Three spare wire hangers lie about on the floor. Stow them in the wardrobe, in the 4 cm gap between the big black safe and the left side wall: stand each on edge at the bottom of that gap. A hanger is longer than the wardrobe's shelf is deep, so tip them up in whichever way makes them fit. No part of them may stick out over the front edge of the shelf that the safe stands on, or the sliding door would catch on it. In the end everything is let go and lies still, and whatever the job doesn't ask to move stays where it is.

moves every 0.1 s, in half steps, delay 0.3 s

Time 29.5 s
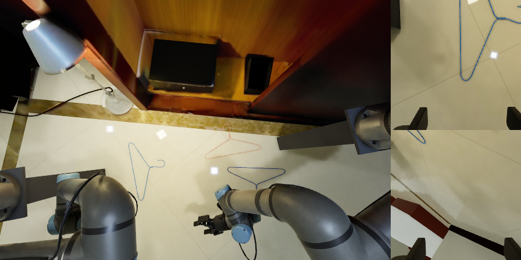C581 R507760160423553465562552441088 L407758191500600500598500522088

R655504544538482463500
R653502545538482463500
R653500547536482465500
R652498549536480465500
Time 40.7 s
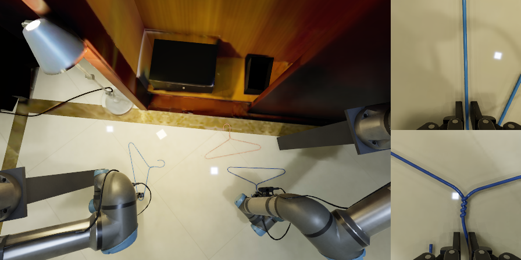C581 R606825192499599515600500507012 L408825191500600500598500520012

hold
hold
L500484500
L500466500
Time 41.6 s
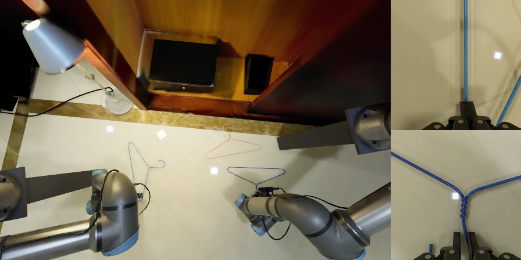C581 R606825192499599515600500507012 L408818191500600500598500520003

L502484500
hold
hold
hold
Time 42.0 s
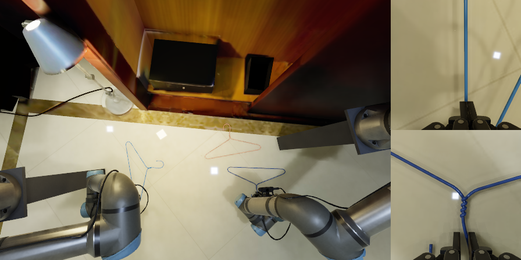C581 R606825192499599515600500507012 L408808191500600500598500520003

hold
hold
R500498500
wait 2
R496498497
R496498497
hold
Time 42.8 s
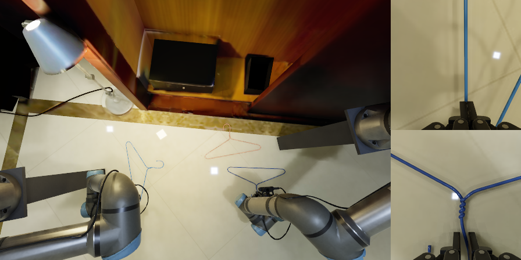C581 R606825192499599515600500507012 L408808191500600500598500520003

hold
R500500500500500500488
R500500500500498500488
R500500500500498500489
hold
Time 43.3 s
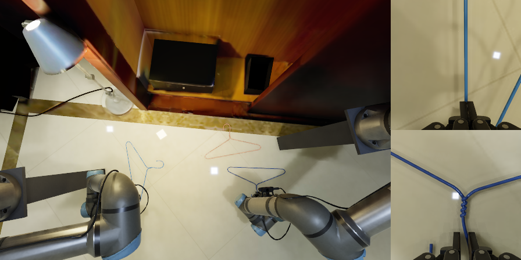C581 R606825192499599515600500507012 L408808191500600500598500520003

hold
hold
hold
hold
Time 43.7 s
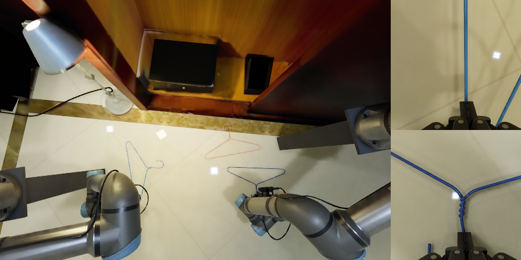C581 R606825192499599515600500508003 L408808191500600500598500520003

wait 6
R500484500
R500466500
R500442500
R500432500
R500428500
R498430498
R500458500
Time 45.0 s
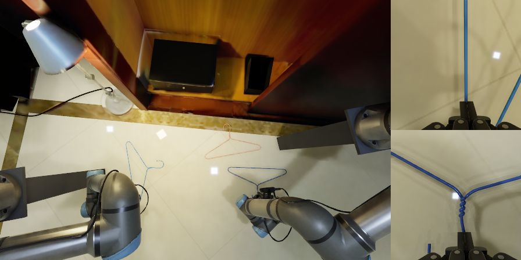C581 R606818192499599515600500508003 L408808191500600500598500520003

R500482500
hold
hold
hold
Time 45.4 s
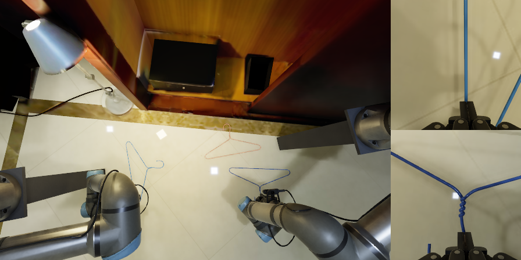C581 R606807192499599515600500508003 L408808191500600500598500520003

hold
R500480502 L502478498
R497456504 L504456499
R470438526504508501497 L542442500498496484497
R444436550508516503497 L579446502499494467497
R419432579512524504497 L613446503497490451497
R413426592512524504497 L619442502496490445498
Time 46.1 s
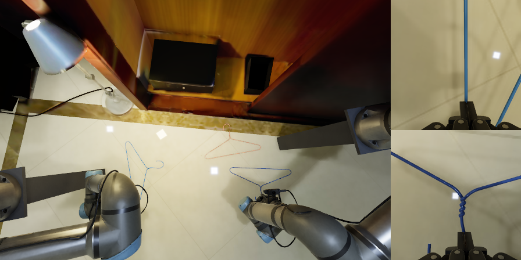C581 R606802193499599515600500508003 L409803191501600500598499520003

R406424601512526504497 L621438504495490441498
R408424603512526504497 L617436503495490441498
R406426601511526506497 L610432507495490443498
R406426601509526507497 L606430506493490440498
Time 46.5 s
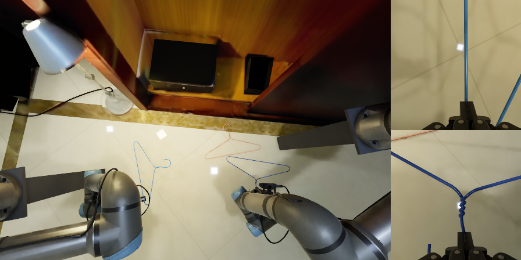C581 R592790207499598522600502494003 L429793191532595499592470526003

R406426603507524509497 L600428509493492440498
R407426605505524509497 L596426510493494440498
R411426606505524509497 L593422514493496442498
R413424608504524511497 L593418514493496440498
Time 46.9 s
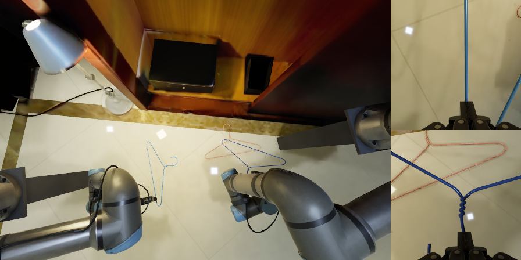C581 R575776226500596528597507478003 L449780192565576499572439533003

R415422608504524513497 L593416516493496440498
R417422611504522513497 L590414518493496440498
R417422611504522515497 L588412521493498440498
R418424613504520515497 L586408521493500440498
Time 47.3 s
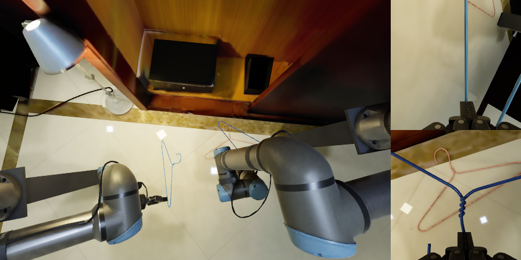C581 R559763246498595531592514464003 L467765195589546499543418538003

R414426612503520519497 L583406525493502442498
R412430612503520519497 L581404524493502442498
R407434609501520520497 L571414525494504448498
R405438609501518520497 L561422521495504455498
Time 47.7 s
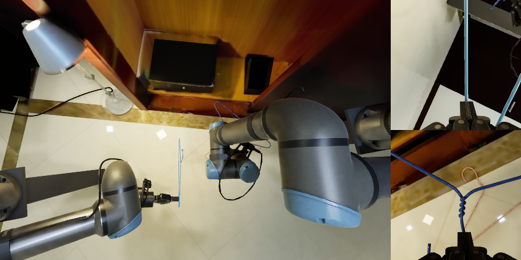C581 R543749266494594534585523452003 L483749199600509498509410542003

R397442608500516524497 L544440519497504467498
R391444605502516527497 L532452513498502475498
R385448602500514528497 L515476506500502488498
R382452597499514530497 L506492501
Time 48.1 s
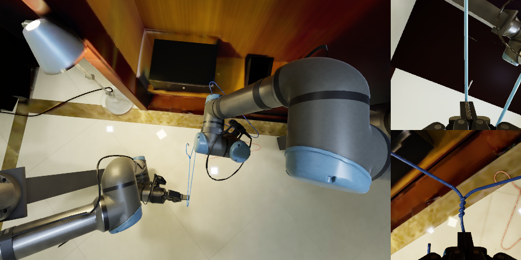C581 R527737286487592536575533442003 L496733203597477497481413545003

R380454597499512532497
R378454595499512532497
R380452597499510532497
R382450597499510532497
